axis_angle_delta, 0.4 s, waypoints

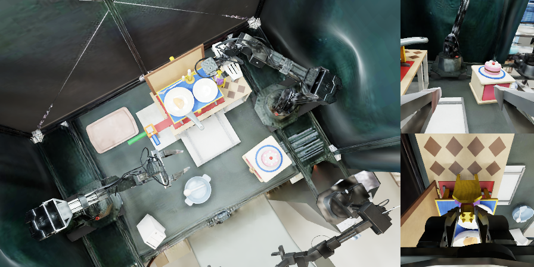R 199 -247 304, -2 34 -94, -100 -3 1, 24. L -26 31 254, -12 -99 -10, -99 11 10, 62. Camera -109 9 1459, 12 -7 -99, -48 -88 0

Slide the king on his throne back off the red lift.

right position: 0.1 -2.4 0.1; rotation: 0.51 -0.03 -0.86 0.3; gripper: 1.3
left position: 0.0 0.0 0.0
